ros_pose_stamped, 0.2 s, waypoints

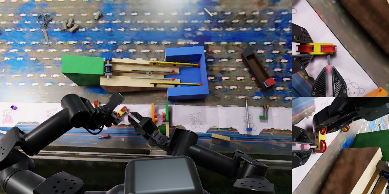R 321 142 28, 55 66 -50, 75 -66 -4, 12. L 319 215 21, 17 -15 -97, -66 -75 0, 23. Camera 153 -7 1102, 24 7 -97, 1 -100 -7
right_pose: {position: {x: 0.3213, y: 0.1419, z: 0.0279}, orientation: {x: -0.794, y: -0.348, z: -0.446, w: 0.222}}
right_gripper: {position: 0.0121}
left_pose: {position: {x: 0.3195, y: 0.2150, z: 0.0209}, orientation: {x: 0.929, y: -0.353, z: 0.107, w: 0.041}}
left_gripper: {position: 0.0227}

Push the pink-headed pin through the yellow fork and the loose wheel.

right_pose: {position: {x: 0.3251, y: 0.1461, z: 0.0288}, orientation: {x: -0.794, y: -0.347, z: -0.447, w: 0.222}}
right_gripper: {position: 0.0000}
left_pose: {position: {x: 0.3196, y: 0.2151, z: 0.0209}, orientation: {x: 0.929, y: -0.353, z: 0.108, w: 0.041}}
left_gripper: {position: 0.0085}
